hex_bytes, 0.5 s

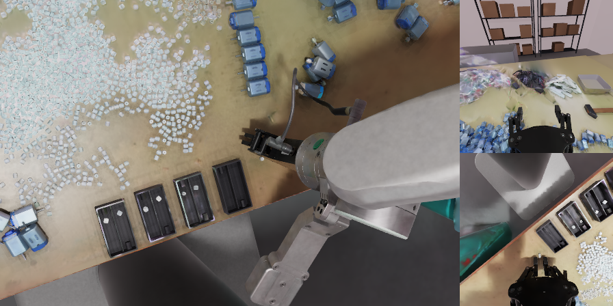R 261 673 -56, 0 100 0, -92 0 39, 12. L -196 440 175, -15 26 95, 99 1 15, 70. Camera 694, 30 95 -8, 95 -30 0

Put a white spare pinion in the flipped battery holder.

7F780887780B7F47EAFFF800800800800800800000
